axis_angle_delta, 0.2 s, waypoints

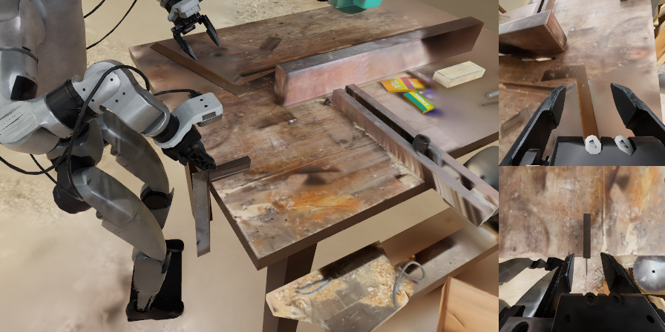R 288 -269 55, 54 18 -82, 32 -95 0, 38. L 304 81 96, 50 -55 -67, -85 -45 -26, 61. Camera 296 -749 497, 10 71 -70, 99 -13 1

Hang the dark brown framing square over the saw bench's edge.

right position: -1.0 -0.2 1.5; rotation: 0.76 0.59 -0.28 0.3; gripper: 3.9
left position: -0.7 4.6 -3.6; rotation: -0.10 0.83 0.55 15.7; gripper: 6.2
